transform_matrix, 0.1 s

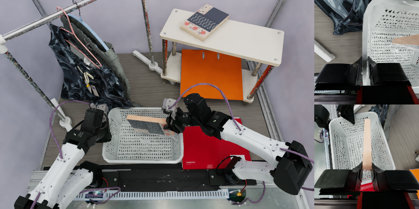R 192 -18 168, 22 83 -51, 96 -26 -1, 22. L 181 249 94, 55 -10 -83, -1 -99 11, 16. Camera -175 4 961, 51 2 -86, -2 -100 -3
right matrix: 0.140 0.965 0.223 0.192 0.489 -0.264 0.831 -0.018 0.861 -0.007 -0.509 0.168; gripper: 0.022
left matrix: 0.834 -0.012 0.551 0.181 0.051 -0.994 -0.098 0.249 0.549 0.110 -0.828 0.094; gripper: 0.016

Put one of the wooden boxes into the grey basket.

right matrix: 0.059 0.976 0.208 0.193 0.393 -0.214 0.894 -0.002 0.918 0.029 -0.396 0.159; gripper: 0.000
left matrix: 0.834 -0.012 0.551 0.181 0.051 -0.994 -0.098 0.249 0.549 0.110 -0.829 0.094; gripper: 0.000
